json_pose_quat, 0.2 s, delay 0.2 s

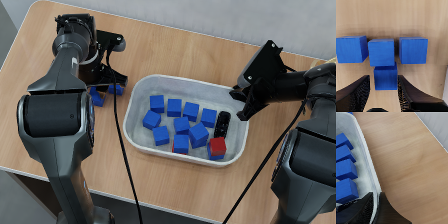R 379 -51 68, 15 66 -73, 94 -33 -11, 10. L 313 259 46, -3 -1 -100, 2 -100 1, 38. Camera -115 -28 959, 41 11 -90, 26 -97 0
{"right": {"position": [0.379, -0.051, 0.068], "rotation": [0.250, -0.771, -0.520, -0.268], "gripper": 0.010}, "left": {"position": [0.313, 0.259, 0.046], "rotation": [0.004, 1.000, 0.011, -0.017], "gripper": 0.038}}

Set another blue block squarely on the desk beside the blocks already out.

{"right": {"rotation": [0.250, -0.771, -0.521, -0.267], "gripper": 0.005}, "left": {"position": [0.301, 0.207, 0.092], "rotation": [0.008, 0.996, -0.085, 0.010], "gripper": 0.045}}
